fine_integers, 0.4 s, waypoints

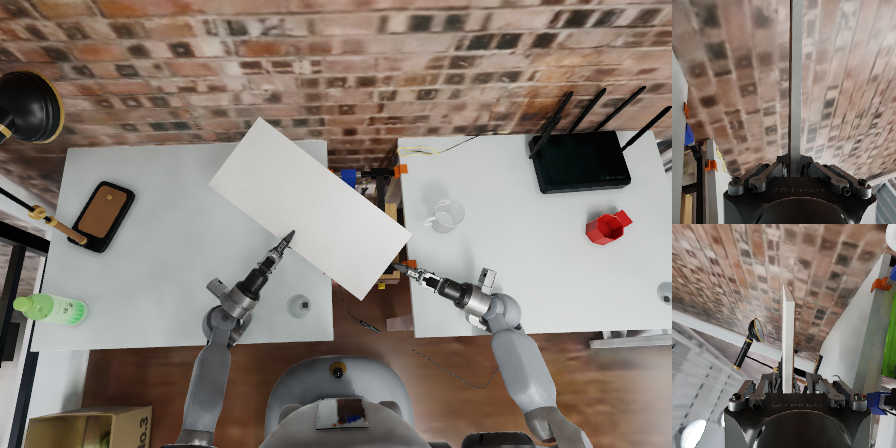R 383 -159 127, 42 90 15, 34 0 -94, 38. L 469 104 160, 73 -64 26, -34 0 94, 12. Camera 168 5 1148, 31 -1 -95, -4 -100 0
38258,-15862,12729,-14454,848,-6202,3796,46868,10376,16031,12982,4162,9189,1197

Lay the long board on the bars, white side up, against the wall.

40486,-11318,13827,-14447,865,-6189,3848,46869,10370,16018,12960,4164,9191,0
